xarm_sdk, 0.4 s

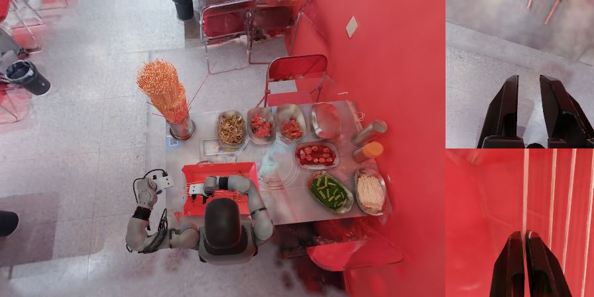R 183 97 41, -18 24 -95, 97 -12 -21, 2. L 212 301 167, 8 -4 -100, -95 -30 -7, 18. Camera 32 9 1161, 35 -1 -94, -5 -100 -1
right.set_servo_cartesian([183.1, 97.3, 41.5, -167.4, -11.9, 80.5])
right.set_gripper_position(20)
left.set_servo_cartesian([212.5, 301.3, 167.4, -176.2, -3.6, -72.9])
left.set_gripper_position(186)

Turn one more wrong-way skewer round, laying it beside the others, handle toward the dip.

right.set_servo_cartesian([181.6, 97.3, 30.7, -167.6, -11.7, 80.3])
right.set_gripper_position(0)
left.set_servo_cartesian([212.4, 301.1, 167.3, -176.2, -3.6, -72.9])
left.set_gripper_position(190)
